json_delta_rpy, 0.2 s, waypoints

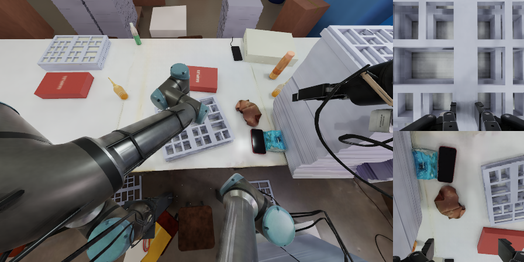R 374 -352 1159, 48 -3 -88, 2 100 -2, 87. L 543 41 794, -6 1 -100, -24 97 3, 28. Camera 167 7 1436, 38 -5 -92, -6 -100 3

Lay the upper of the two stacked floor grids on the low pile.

{"left": {"position": {"x": -1.5, "y": 0.4, "z": -6.0}, "rotation": {"roll": 0.0, "pitch": 0.1, "yaw": -0.1}, "grip": 0.00}}
